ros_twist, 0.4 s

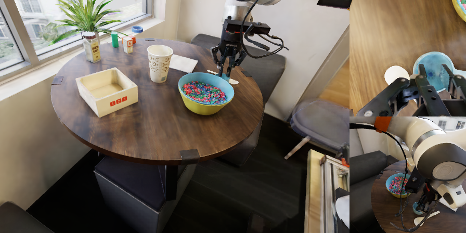R 562 -144 50, -16 24 -96, 82 57 0, 27. Camera 424 510 392, 32 -66 -67, -85 -52 10

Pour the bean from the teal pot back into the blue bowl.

twist: {linear: {x: -0.020, y: -0.017, z: -0.027}, angular: {x: 0.10, y: 0.07, z: 0.00}}
gripper: {position: 0.025}
